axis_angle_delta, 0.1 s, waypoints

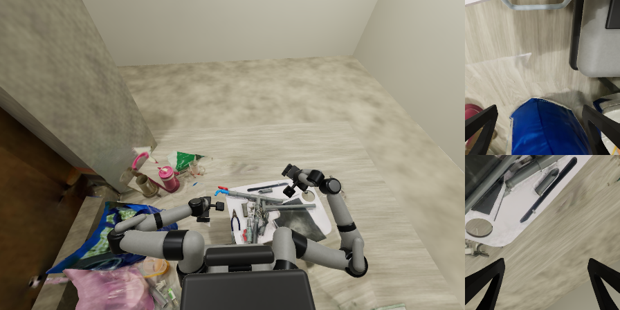R 393 -292 302, 42 12 -90, 56 75 36, 89. L 303 167 127, 1 -2 -100, -100 3 -1, 89. Camera -97 3 1147, 62 0 -79, -4 -100 -3

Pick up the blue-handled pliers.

right position: 3.6 0.3 -1.1; rotation: 0.57 0.37 -0.73 13.3
left gripper: 8.9
